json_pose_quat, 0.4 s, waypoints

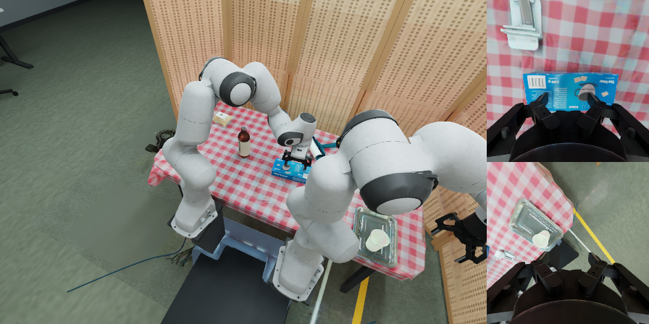R 167 -636 260, -20 18 -96, -67 -75 0, 85. L 419 -58 62, 2 1 -100, -18 98 1, 85. Camera -414 -214 1030, 57 32 -76, 48 -88 0
{"right": {"position": [0.167, -0.636, 0.260], "rotation": [0.050, -0.926, 0.352, 0.128], "gripper": 0.085}, "left": {"position": [0.419, -0.058, 0.062], "rotation": [0.009, -0.088, 0.996, 0.004], "gripper": 0.085}}

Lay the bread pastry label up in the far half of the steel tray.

{"right": {"position": [0.166, -0.636, 0.260]}, "left": {"position": [0.417, -0.059, 0.094], "rotation": [0.001, -0.086, 0.996, 0.000]}}
